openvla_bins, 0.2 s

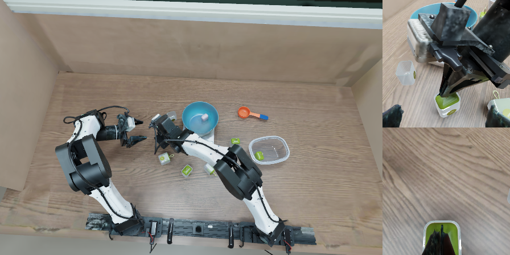R -139 27 950, -48 -8 87, 69 -64 32, 3. L -206 11 870, 87 -7 48, 30 87 -40, 67. Camera 928, 0 -46 -89

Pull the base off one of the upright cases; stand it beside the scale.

135 125 110 130 113 111 0 128 128 128 128 128 128 188
